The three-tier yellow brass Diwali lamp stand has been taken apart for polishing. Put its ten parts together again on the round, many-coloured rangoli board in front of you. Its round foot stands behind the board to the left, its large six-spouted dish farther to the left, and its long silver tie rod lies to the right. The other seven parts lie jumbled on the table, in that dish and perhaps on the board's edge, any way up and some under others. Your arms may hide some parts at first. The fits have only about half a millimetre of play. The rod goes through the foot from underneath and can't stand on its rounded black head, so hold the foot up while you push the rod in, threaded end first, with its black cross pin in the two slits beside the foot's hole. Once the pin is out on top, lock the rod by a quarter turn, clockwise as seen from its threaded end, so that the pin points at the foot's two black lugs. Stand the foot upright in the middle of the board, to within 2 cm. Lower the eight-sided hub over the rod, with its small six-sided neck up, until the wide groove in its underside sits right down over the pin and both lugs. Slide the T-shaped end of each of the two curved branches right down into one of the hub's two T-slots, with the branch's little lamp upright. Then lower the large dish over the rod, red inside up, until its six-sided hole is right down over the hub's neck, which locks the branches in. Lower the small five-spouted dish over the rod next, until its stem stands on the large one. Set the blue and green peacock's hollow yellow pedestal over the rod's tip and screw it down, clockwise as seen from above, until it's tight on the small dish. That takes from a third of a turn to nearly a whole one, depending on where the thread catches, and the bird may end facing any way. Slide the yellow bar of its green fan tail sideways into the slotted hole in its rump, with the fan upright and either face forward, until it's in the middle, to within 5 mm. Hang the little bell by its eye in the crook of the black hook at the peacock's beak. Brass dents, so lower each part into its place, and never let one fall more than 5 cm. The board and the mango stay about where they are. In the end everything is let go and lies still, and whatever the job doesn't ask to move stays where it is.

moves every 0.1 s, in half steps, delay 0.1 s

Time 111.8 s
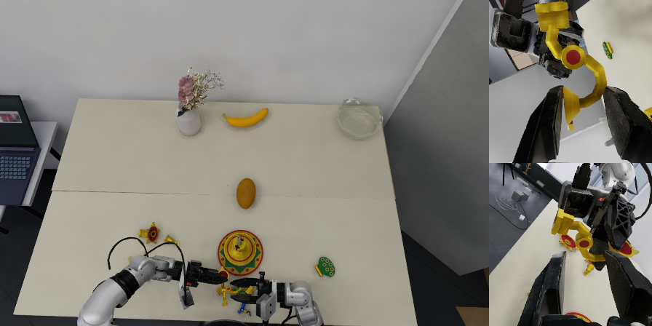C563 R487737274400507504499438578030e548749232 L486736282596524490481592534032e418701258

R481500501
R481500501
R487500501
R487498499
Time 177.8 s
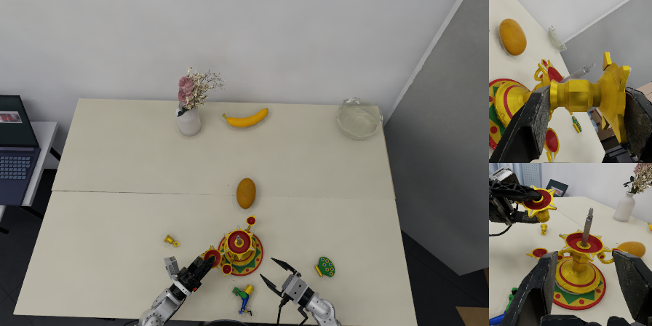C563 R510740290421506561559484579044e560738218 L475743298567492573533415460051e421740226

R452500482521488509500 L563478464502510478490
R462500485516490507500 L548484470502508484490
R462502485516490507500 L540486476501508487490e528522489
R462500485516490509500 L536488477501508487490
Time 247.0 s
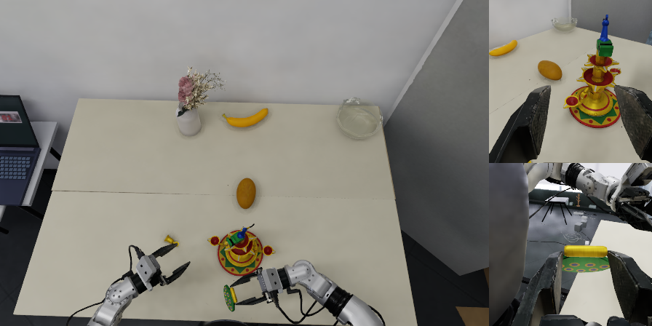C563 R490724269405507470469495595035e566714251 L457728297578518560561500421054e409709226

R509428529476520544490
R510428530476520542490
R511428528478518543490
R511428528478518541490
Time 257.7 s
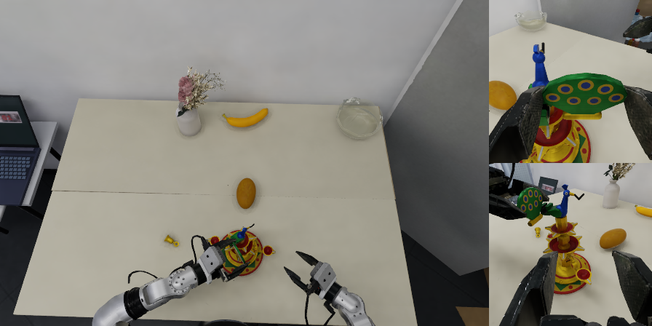C563 R527729293425517564565503576045e571702224 L496728298583526550552499414064e418722255

R509492512504504499500 L493496509
R509492512 L498498505
R509492512 L499498503
R507492508
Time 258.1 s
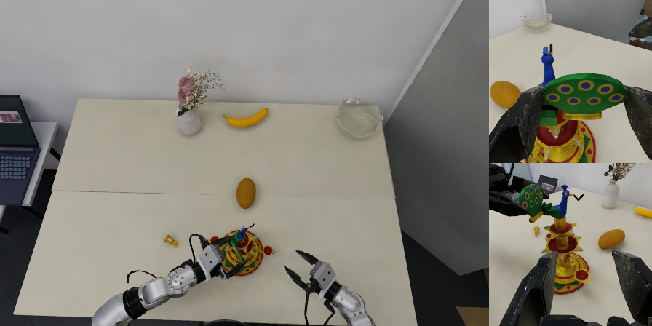C563 R527729294425517564565501576045e571701224 L495727300581526552554500416064e418721255

R505494507
R502496506
R501498502
R500500500
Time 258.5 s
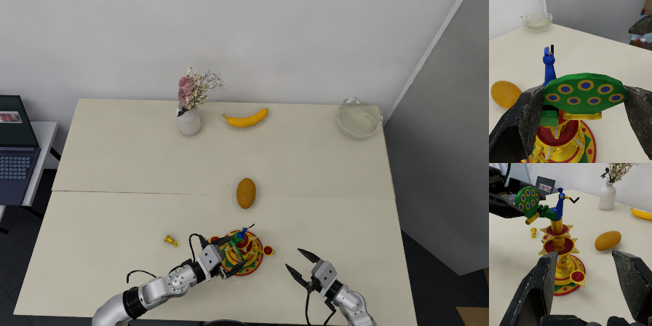C563 R527728295426516565566500575045e571701224 L495727300581526552554500416064e418721255

hold
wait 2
L499500503
L500500506
L499500509
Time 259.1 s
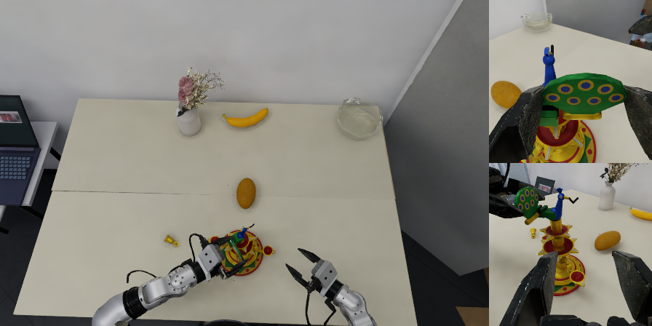C563 R528728295426516565566501575045e571701224 L495727300581526552554500416064e418721256

L497502508
L496504506
L495502509
L493502509
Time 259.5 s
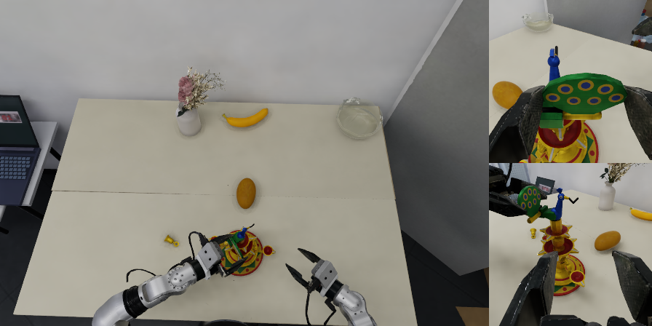C563 R528728295426516565566501575045e571701224 L494727301581526552554500416064e419721256

L493502509
L494500507
L496500506
L496500506
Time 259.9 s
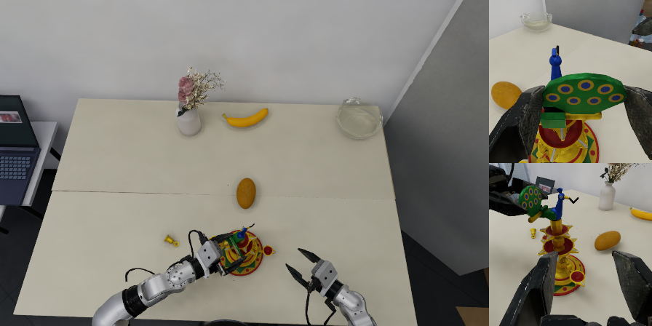C563 R528728295426516565566501575045e571701224 L494727302582526551553499415064e419721256

L496502506
L495500504
L497500503
hold
hold
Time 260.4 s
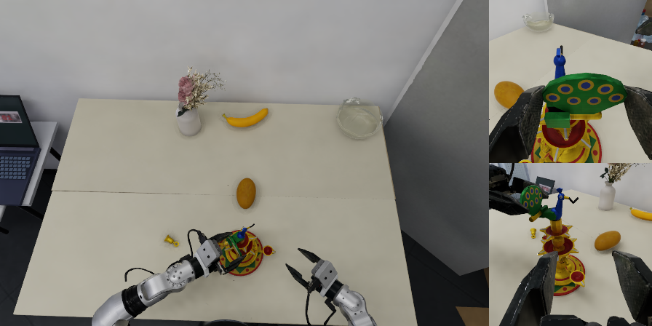C563 R528728295426516565566501575045e571701224 L494727302581526552554500416064e418721256

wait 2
L496500506
L492500512
L489500515
L489500515
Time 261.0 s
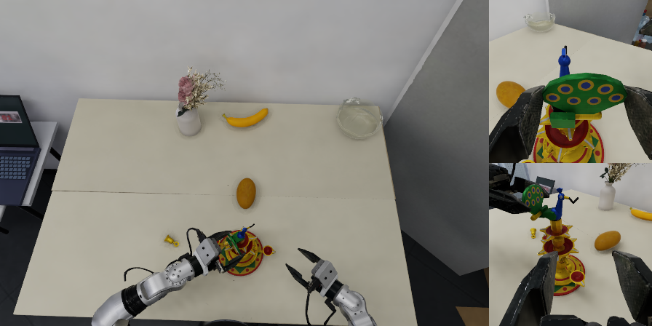C563 R528728295426516565566501575045e571701224 L493727304581526552554500416064e418721256

L492500512
L493500514
L493500514
L492500512
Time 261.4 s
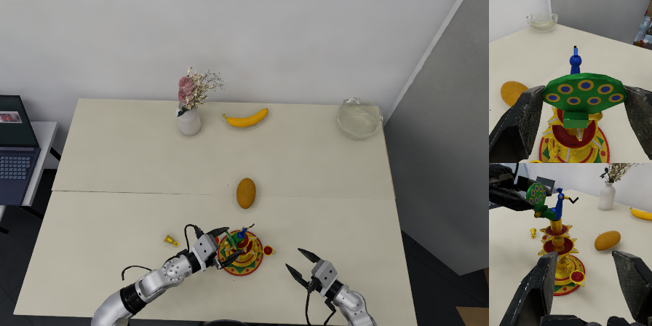C563 R528728295426516565566501575045e571701224 L491727306581526552554499416064e418721256

L496500506
L497500503
hold
hold
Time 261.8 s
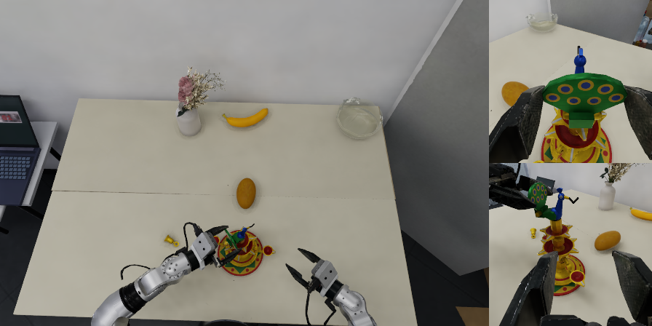C563 R528728295426516565566501575045e571701224 L491727307582526552554499416064e418721256

L499500503503498501514
L499500503503498501514
L488496492501500502512
L477494481
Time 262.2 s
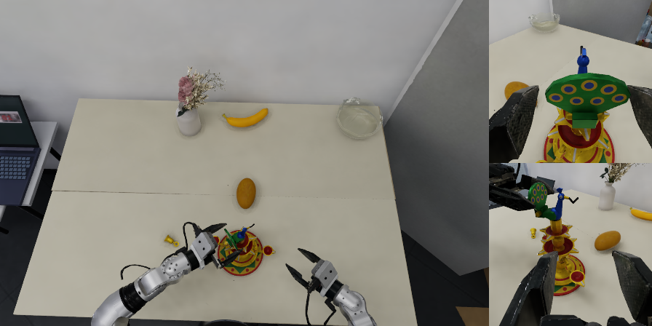C563 R528728295426516565566501575045e571701224 L490727307581526553555501416076e418720255

L461488468
L454482460
L458492471500508511500
L469500487502514521500
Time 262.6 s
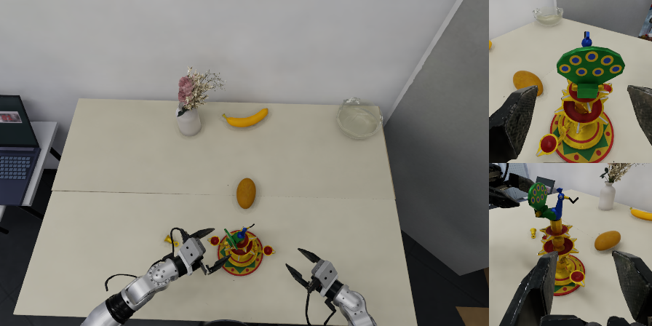C563 R528728295426516565566501575045e571701224 L482727303579529554555502417077e413715248

L472518500500516532493
L463534510499514541493
L463542510496514545492
L459546512496512545495
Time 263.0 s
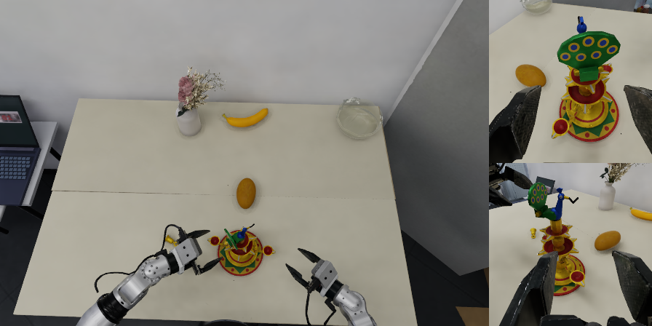C563 R528728295426516565566501575045e571701224 L477728303578542546544513411070e413710247

L459548512496512545493
L461548511496512545495
L459546510496512545494
L459544510496512545500
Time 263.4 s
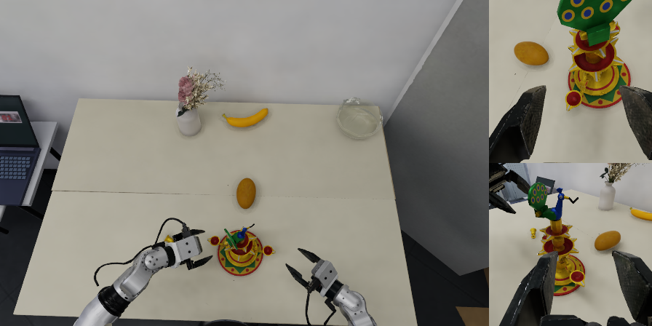C563 R528728295426516565566501575045e571701224 L472734304568562539531523408061e414709251

L459544510496512545494
L459544512496512545500
L458544513496512545494
L459542512498512544500
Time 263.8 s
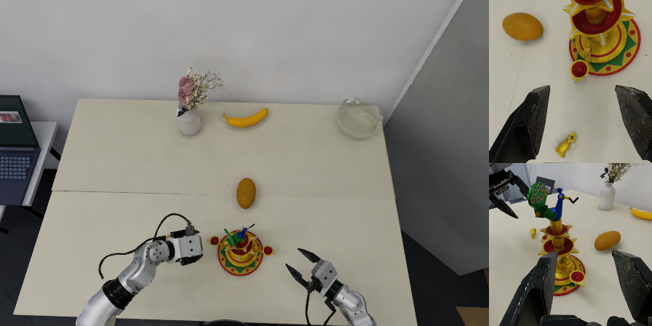C563 R528728295426516565566501575045e571701224 L466741306553578533516529406054e416707255

L459540510499512546494
L461538509499514546495
L461538511499514546494
L459538512498514544500
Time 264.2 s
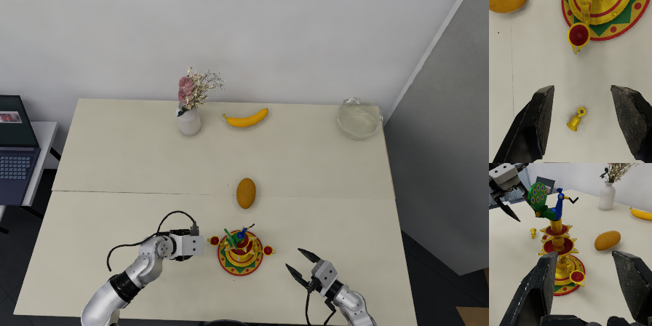C563 R528728295426516565566501575045e571701224 L459747308533590529500531405047e418707258

L459538512498514544494
L459536512501514545495
L461534511501516545493
L459532512501516545500
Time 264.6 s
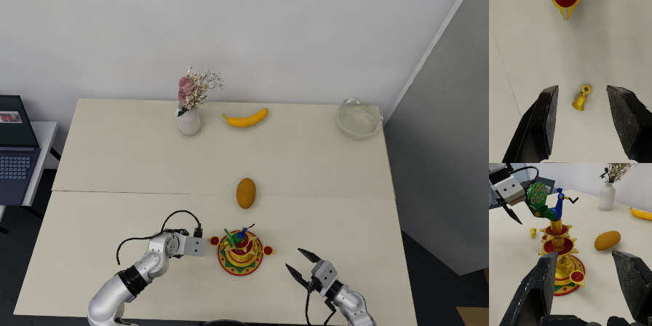C563 R528728295426516565566501575045e571701224 L453753310512596527484528405039e421707262

L460532514501516545494
L460532514501514545500
L462530513501514545494
L464526512501512540500
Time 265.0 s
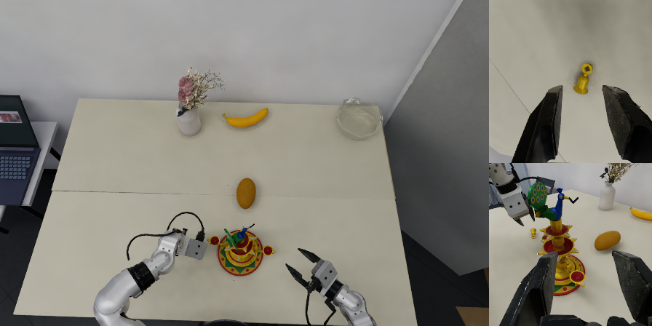C563 R528728295426516565566501575045e571701224 L447759312490596526468522408032e424708265

L472518511501510530500
L478514509501508525500
L481512507500508522500
L484510508500508522500
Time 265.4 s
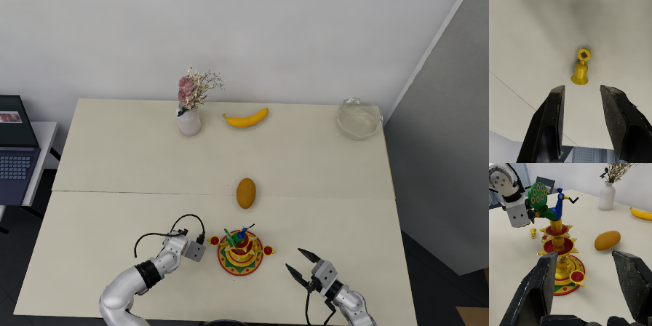C563 R528728295426516565566501575045e571701224 L443763313475593528459515410029e426709267

L484510508501506519500
L490506506501504514500
L488504507501504513495
L487506505501504514495
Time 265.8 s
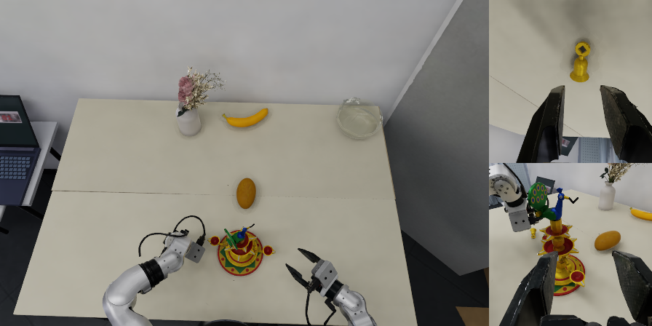C563 R528728295426516565566501575045e571701224 L440764314467590529454511412028e427710268

L490506506501506514500
L495502504502504510500e509492507
L497500503e507490506
hold
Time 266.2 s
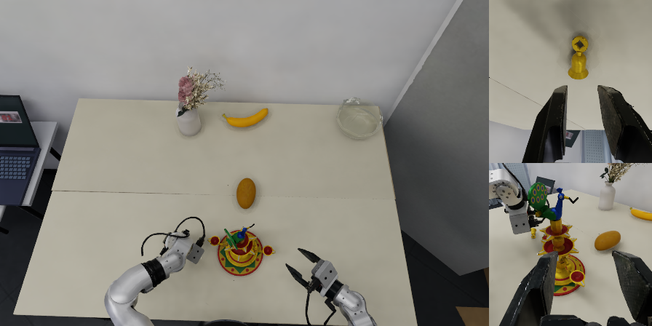C563 R528728295426516565566501575045e571701224 L439765315462587530452508413024e428710269

hold
hold
hold
hold
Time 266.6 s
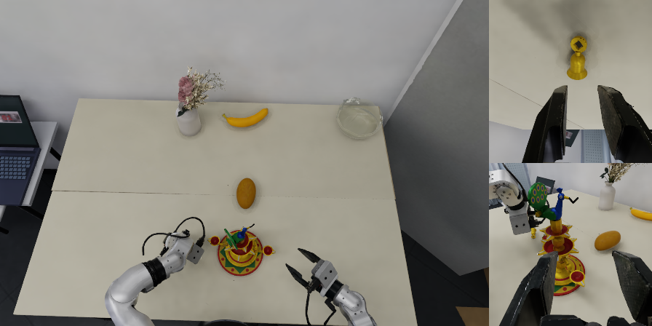C563 R528728295426516565566501575045e571701224 L439766314461587529452508413024e429709269

hold
L501500504493500503500
L502500506487498505500
L497514508481498507500
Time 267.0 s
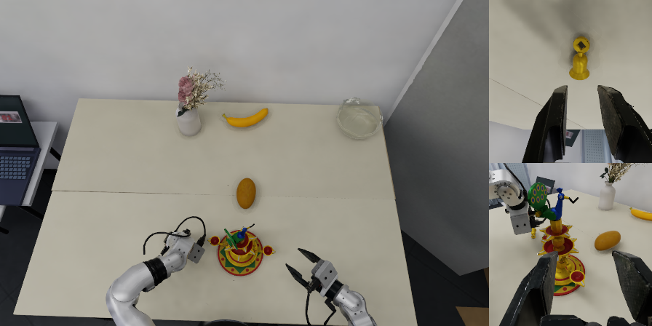C563 R528728295426516565566501575045e571701224 L440765315461588528451507413024e430709270

L488528509481496507500
L482540509487498505500
L474546506493496503500
L477540503
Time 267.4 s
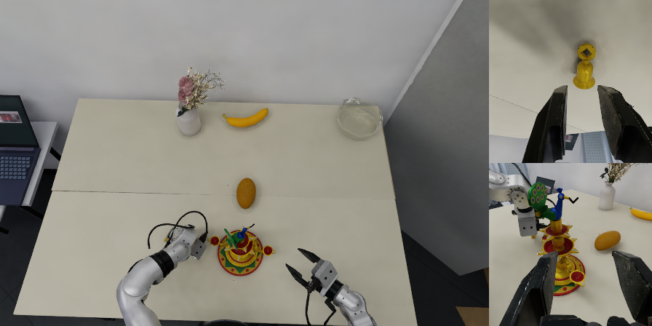C563 R528728295426516565566501575045e571701224 L439770317458588521452497412024e434712273

L482528503
L486522501
L487522501
L489516500
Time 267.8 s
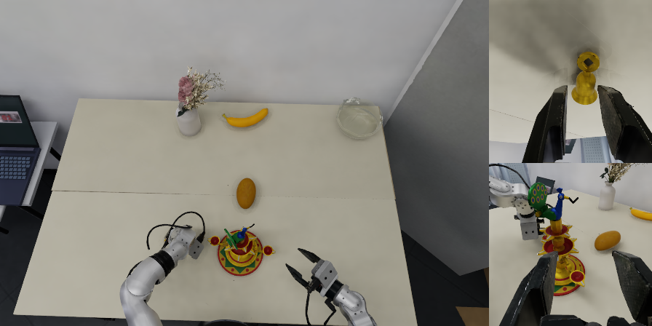C563 R528728295426516565566501575045e571701224 L437775318458588520452497412024e435714273

L491508499
L494506496
L496506495
L496506495498500501475
